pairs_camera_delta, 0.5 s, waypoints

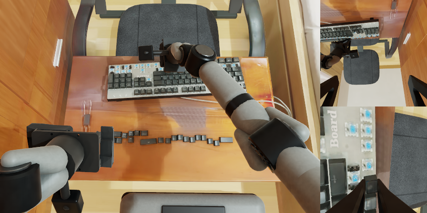R 11 -145 911, -35 9 93, -6 -100 7, 15. L -144 48 518, 1 -26 97, -100 -4 0, 89. Camera 852, -1 -34 -94

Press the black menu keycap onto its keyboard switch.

R: position x=+0 y=+7 z=+7 rotation rx=-0.3 ry=+0.3 rz=-0.1 grip=-8 | L: position x=+0 y=+0 z=+0
